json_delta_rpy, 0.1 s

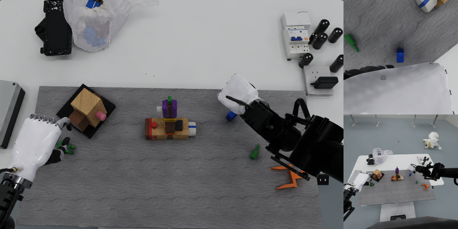R 514 -161 103, 0 1 -100, 71 70 1, 28, tips -56 113 185, -63 166 204, -63 120 151, -83 124 141, -103 129 132. L 398 252 194, 40 -50 -77, 83 -17 54, 15, tips 37 118 187, 39 172 198, 43 127 147, 64 131 139, 85 135 132. Camera 150 3 977, 36 1 -93, 2 -100 0

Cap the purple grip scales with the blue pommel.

{"right": {"position": {"x": 0.0, "y": 0.5, "z": 0.2}, "grip": 0.29}, "left": {"position": {"x": 0.1, "y": -0.4, "z": -0.2}, "grip": 0.22}}
